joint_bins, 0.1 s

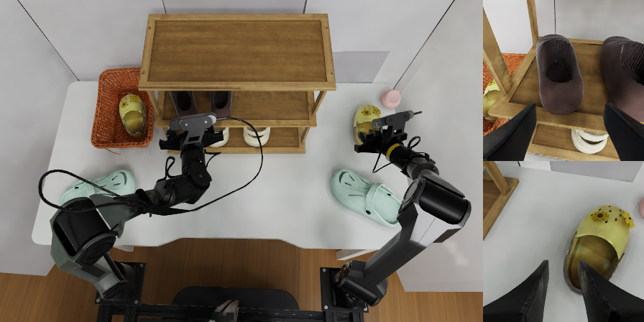R joints -30 116 -58 -90 -35 57, 448 -400 90, 68 29 -67, 33 -94 -7, 29. L joints -50 99 -53 -86 -53 53, 398 130 228, 89 17 -42, 19 -98 0, 71. Camera -25 -31 1021, 37 2 -93, 4 -100 -1

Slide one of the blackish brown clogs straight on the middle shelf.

128 128 128 128 128 128 76 133 130 126 131 131 127 183
